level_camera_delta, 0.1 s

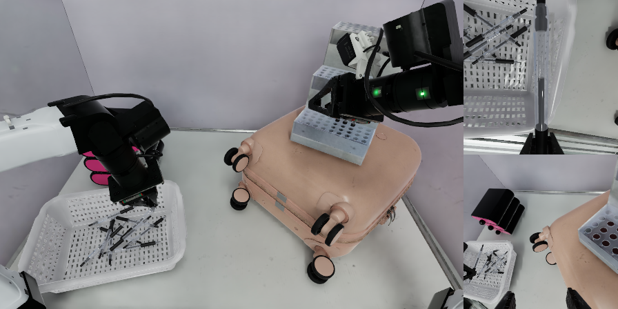R 176 263 448, -51 56 66, 86 37 35, 40. L -168 473 387, 17 97 16, 91 -22 36, 8. Camera 685, 1 65 76, 100 -2 0

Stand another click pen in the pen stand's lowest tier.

R439501469482492514501 L551446500536548485492
